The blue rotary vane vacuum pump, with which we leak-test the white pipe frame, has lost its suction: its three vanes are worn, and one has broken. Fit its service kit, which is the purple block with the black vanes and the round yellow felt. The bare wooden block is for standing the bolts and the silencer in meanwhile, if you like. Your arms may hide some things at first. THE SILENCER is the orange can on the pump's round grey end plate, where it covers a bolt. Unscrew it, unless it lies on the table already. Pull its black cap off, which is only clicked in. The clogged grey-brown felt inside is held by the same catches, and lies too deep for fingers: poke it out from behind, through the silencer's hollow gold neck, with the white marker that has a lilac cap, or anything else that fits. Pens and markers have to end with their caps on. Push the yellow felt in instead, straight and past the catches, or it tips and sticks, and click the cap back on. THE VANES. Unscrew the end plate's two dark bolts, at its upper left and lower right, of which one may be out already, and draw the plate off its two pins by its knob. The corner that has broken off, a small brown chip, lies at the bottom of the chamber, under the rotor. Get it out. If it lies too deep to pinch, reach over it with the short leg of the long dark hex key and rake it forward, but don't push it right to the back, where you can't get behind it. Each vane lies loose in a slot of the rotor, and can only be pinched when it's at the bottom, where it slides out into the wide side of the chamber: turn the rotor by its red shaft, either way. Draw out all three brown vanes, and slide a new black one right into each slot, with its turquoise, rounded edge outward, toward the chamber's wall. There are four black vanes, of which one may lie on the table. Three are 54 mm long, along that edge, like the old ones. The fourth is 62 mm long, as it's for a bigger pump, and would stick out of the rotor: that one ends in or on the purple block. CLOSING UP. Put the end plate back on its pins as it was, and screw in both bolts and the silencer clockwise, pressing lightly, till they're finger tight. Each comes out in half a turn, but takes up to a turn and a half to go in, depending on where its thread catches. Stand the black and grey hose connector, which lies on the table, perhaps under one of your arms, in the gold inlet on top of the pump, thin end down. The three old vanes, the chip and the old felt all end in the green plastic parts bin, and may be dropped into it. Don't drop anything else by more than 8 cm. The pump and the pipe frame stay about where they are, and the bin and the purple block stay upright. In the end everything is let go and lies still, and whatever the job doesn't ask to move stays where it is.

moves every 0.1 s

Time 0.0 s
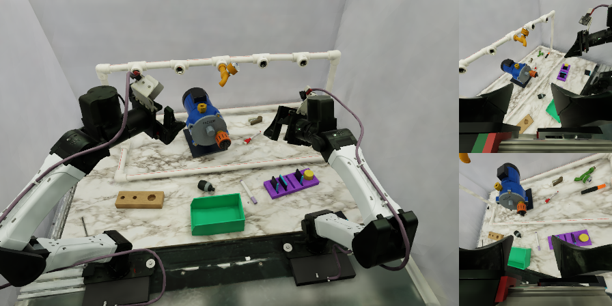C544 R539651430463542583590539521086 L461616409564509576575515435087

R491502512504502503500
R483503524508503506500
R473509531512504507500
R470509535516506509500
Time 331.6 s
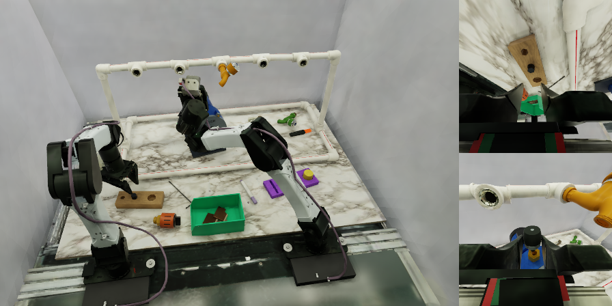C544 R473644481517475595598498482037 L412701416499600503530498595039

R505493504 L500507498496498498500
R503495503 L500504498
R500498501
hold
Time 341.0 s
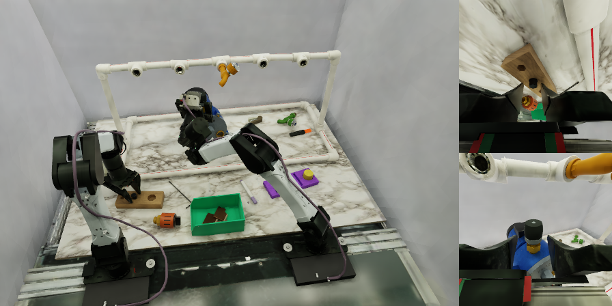C544 R473655481518468593598497480066 L411712415501600500549500587039

R503486498502500503500 L500500500500500500460
R503487499502500503500 L500500500500500500460
R502487498502500503500 L500500500500500500475
R502488498502500503500 L500500500499500500485
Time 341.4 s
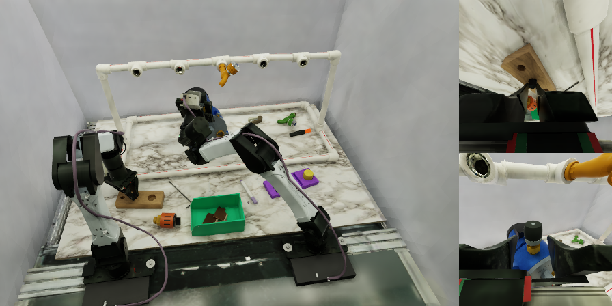C544 R473654481518468593598498480066 L411712415501600500549499587016

R501491499 L500500500499500500485
R501494500 L499500500500500501485
R500498500
hold
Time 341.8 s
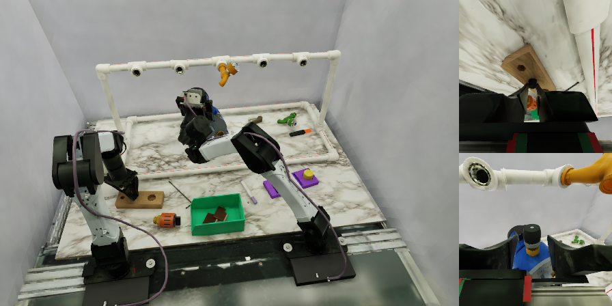C544 R474652481519467593598500480066 L411712415501600499549500587016

R498497491
R496495482499500499500
R495493475
R494494472498500497500
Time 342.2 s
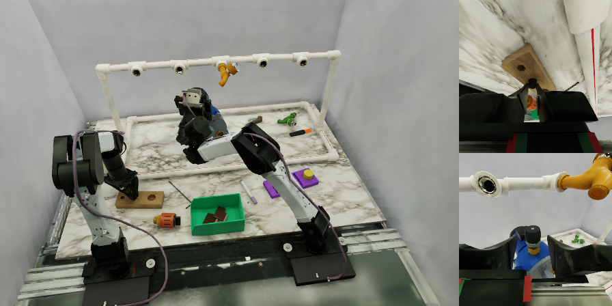C544 R473650478519467592598503481066 L411712415501600499549500587016

R496498475498500496500
R499506484497501495500
R501510489497502494500
R500512490496502494500
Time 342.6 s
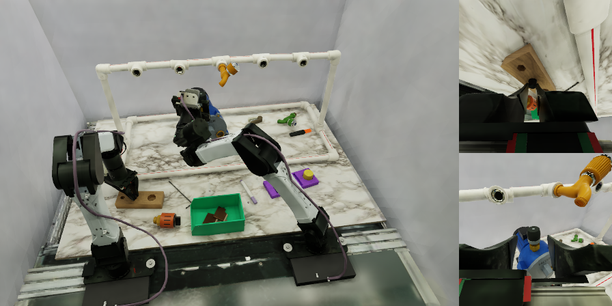C544 R472646471519467592598504481066 L411712415501600499549500587016

R499510489497501494500
R498510488497500494500
R498508488497500494500
R498507489497501494500
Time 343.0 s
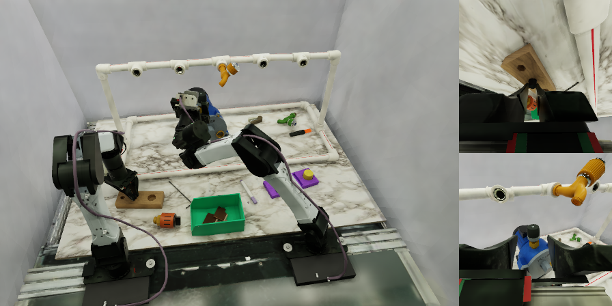C544 R471645468519467593598503481066 L411712415501600499549500587016

R498507490497501494500
R498509493497501494500
R499509495498500495500
R499509497498500495500
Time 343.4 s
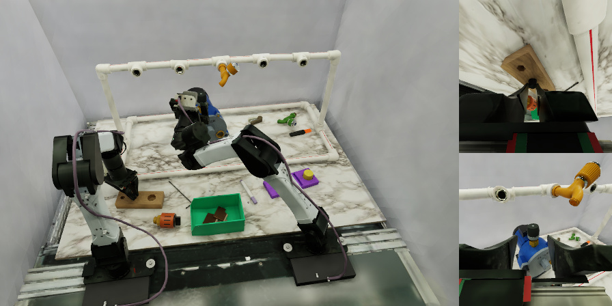C544 R471645467519468593598503480066 L411712415501600500549500587016

R500509498498500495500
R499509498498500495500
R499510498498500495500
R499509499498500495500
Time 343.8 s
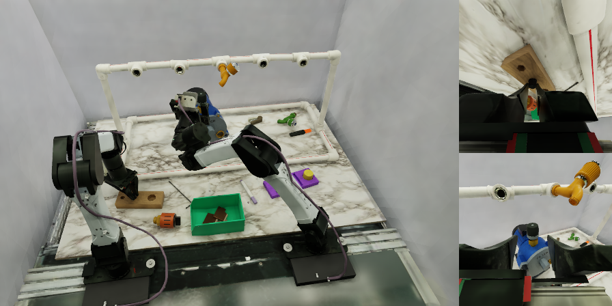C544 R471646466519468593598501480066 L411712415501600500549499587016

R498507499499500496500
R498504499
R498501500
R499501500
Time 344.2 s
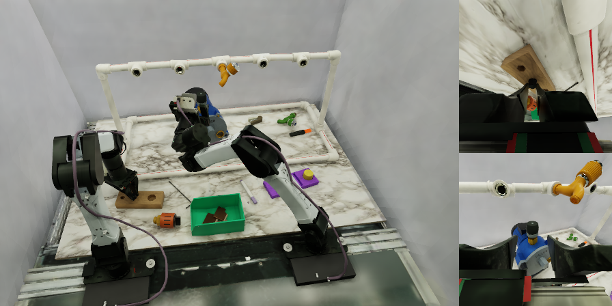C544 R471647466518469593598498480066 L411712415501600500549499587016

hold
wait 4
R513505498496498500500 L500490499
R527509496491497500500 L500481500
R540510494488495501500 L500470500
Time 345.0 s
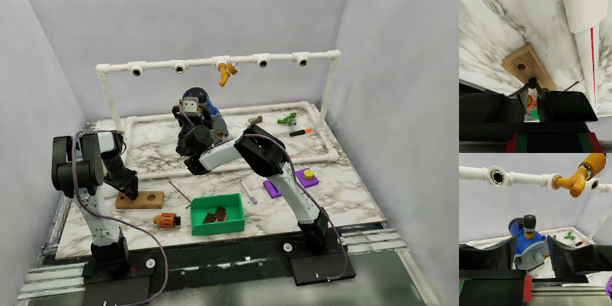C544 R475651464514473595598492483066 L411711415501600500549500587016

R544502494487495506500 L500462501
R545502498487496507500 L500459502
R542512499486496505500 L502462502503501501490
R539523499484495502500 L504465502505502502490
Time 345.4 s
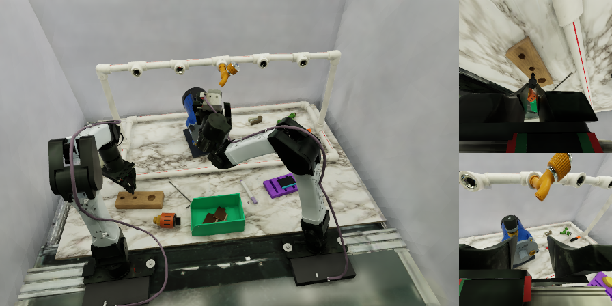C544 R490648461513484598599497487066 L411701415500600502549498587016

R536529498483494500500 L506468502507503503490
R537528498483493500500 L509476507511503505490
R539526497483493501500 L511484512514503506490
R539526496483494500500 L512492514516503507490
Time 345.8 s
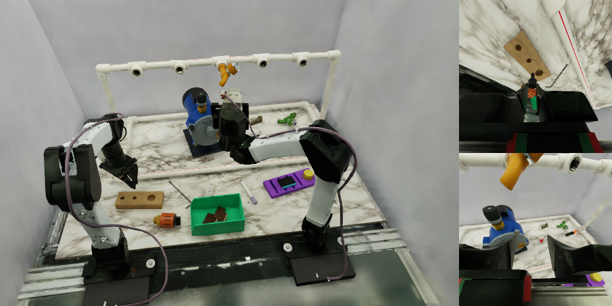C544 R502651459508496600600496492066 L414694415497599510553493585016

R539527495482494500500 L513499516517502507490
R539528494481494500500 L513502519518501507490
R540530493481494499500 L513500524519501507490
R541530492481494499500 L515498527521500507490
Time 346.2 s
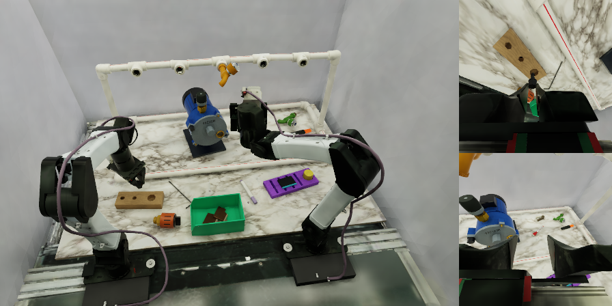C544 R516654458503510599600496498066 L420695416492597523558485580016

R541529491481494499500 L516497529522500507490
R540528491481494499500 L518496529522499506490
R540528491481494500500 L519495530522498506490
R540528490481493500500 L520493531523497505490
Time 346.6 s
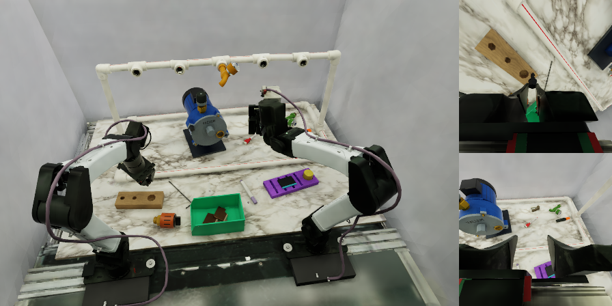C544 R532658455497526597600496504066 L428696420487590541562475574016

R539528490481493500500 L521493531523497505490
R538527489481493500500 L523491531524496504490
R537525489482492500500 L524490532525495504490
R536524489482491499500 L525489532525495504490
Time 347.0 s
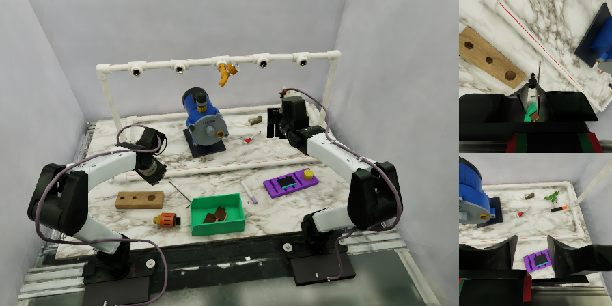C544 R546664452494541591600499507066 L436697424484581556565466568016

R522517491487492499500 L530488534527494503490
R507510494492493499500 L534487535528494503490
R497503499496495500500 L528489532524493502490
R496498502499497500500 L530492531523493502490
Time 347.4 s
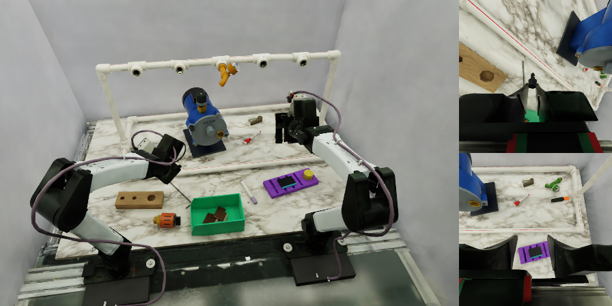C544 R551669450490550586599499512066 L446695428483569570567456560016

R499495504 L531491531524492502490
R500494505 L531492529523492502490
R501493506 L535492527523493501490
R501494506 L535489528525492500490
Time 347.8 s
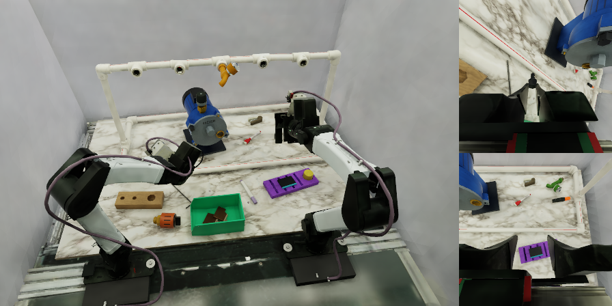C544 R550668449489550586599500513066 L456696433479556580567449554016

R501496505 L536487528525492499490
R500500503 L541485529525492498490
R501501502 L543481530526492496490
L548477532527492495490
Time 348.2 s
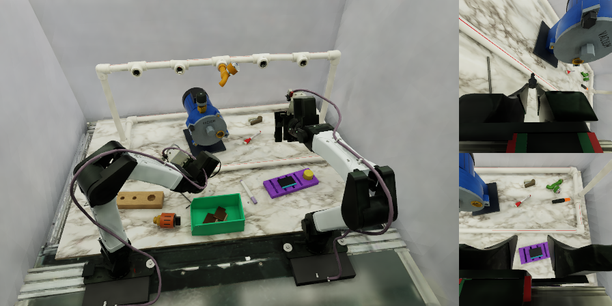C544 R550668450488550586599500514066 L467699436476542588568443546016

L535477526522493494490
L535479524521493494490
L535480523520492495490
L545484524521493496490
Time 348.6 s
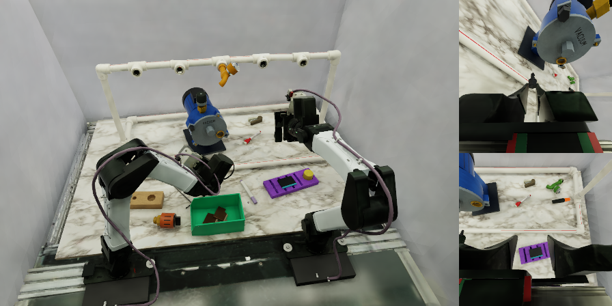C544 R550668450489550586599500514066 L480696442474525593564432536016

L537488518517494497490
L535489518516494497490
L535487519516493496490
L544487522518494496490
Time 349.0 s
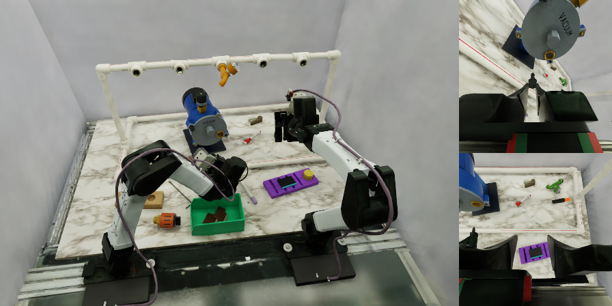C544 R550668450489550586599500514066 L490696446472515595562428530016

L535491516514495497490
L526493520512495498490
L518489526510495497490
L519489531510496496490
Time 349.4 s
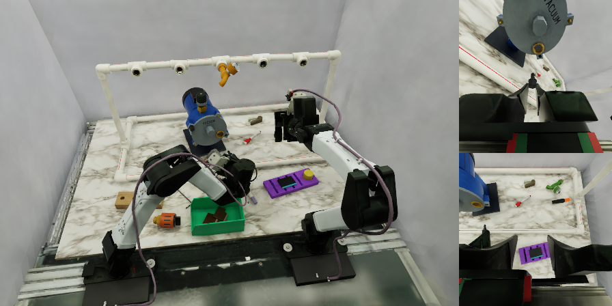C544 R550667450488550586599500514066 L501696451470504595561424522016

L514494524507497497490
L502496523505497499490
L496496521503497499490
L495495522503498499490
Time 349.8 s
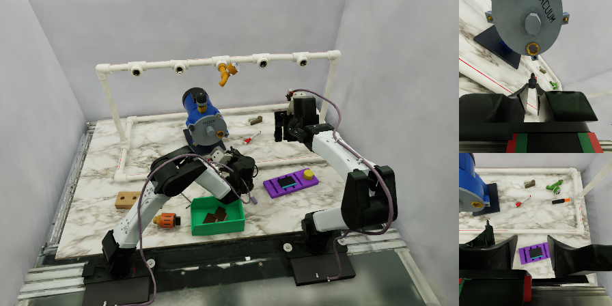C544 R550667451488550586599500514066 L503695455469501595560422520016

L497498521
L499501519
L500503518
L502502517
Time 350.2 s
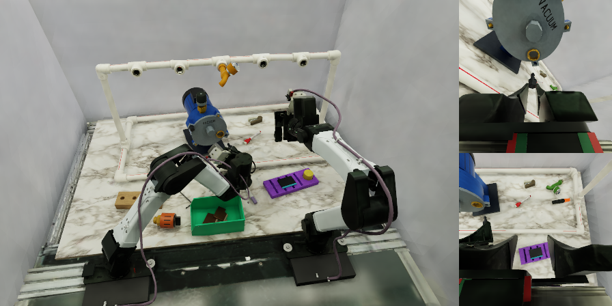C544 R550667451488550586599500514066 L500694458466500594559422521016

L502501518
L503502516
L504503513
L505504511
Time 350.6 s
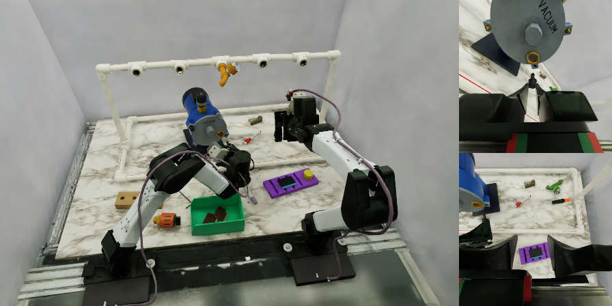C544 R550667451488550586599500514066 L499694461465500594558422521016

L506503510
L506503509
L505503508
L502501505
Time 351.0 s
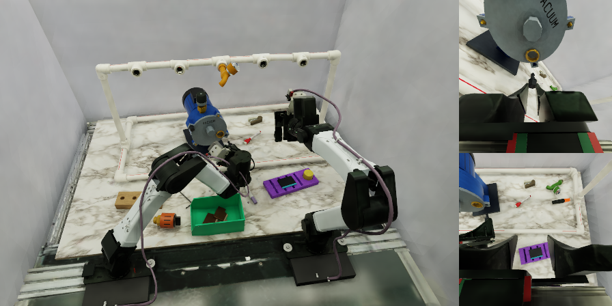C544 R550667451488550586599500514066 L501695463467499594559422520016

L501499503
L501497501
L501498500
hold
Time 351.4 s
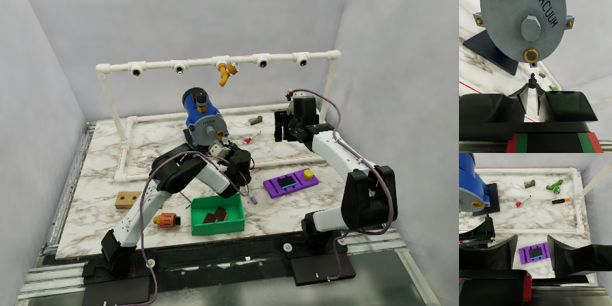C544 R550667451488550586599500514066 L501695463467499595559422519016

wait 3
L498500505
L497501510500501499490
L496501513
L496503512
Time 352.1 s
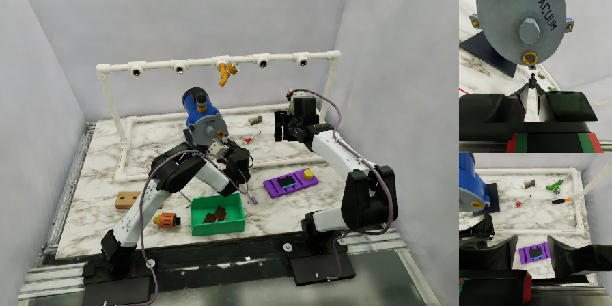C544 R550667451488550586599500514066 L500694466467499594558421519016

L497504510
L499504508
L499504508500501500490
L498504509
